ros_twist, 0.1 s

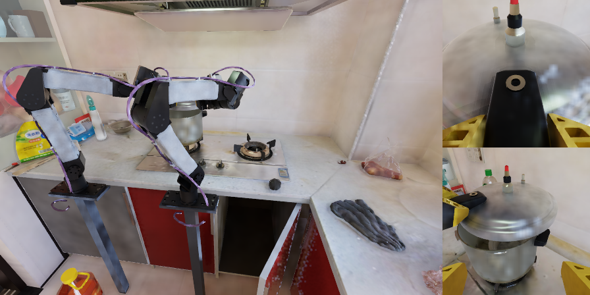R 290 -251 321, 74 65 -18, 66 -75 0, 74. L 335 -61 298, 90 -25 -37, -28 -96 -4, 45. Camera -529 -425 542, 87 12 -48, 14 -99 0

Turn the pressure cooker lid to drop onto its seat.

right_twist: {linear: {x: 0.000, y: 0.000, z: 0.000}, angular: {x: 0.00, y: 0.00, z: 0.00}}
right_gripper: {position: 0.075}
left_twist: {linear: {x: 0.019, y: 0.051, z: 0.044}, angular: {x: -0.03, y: -0.08, z: -0.55}}
left_gripper: {position: 0.000}
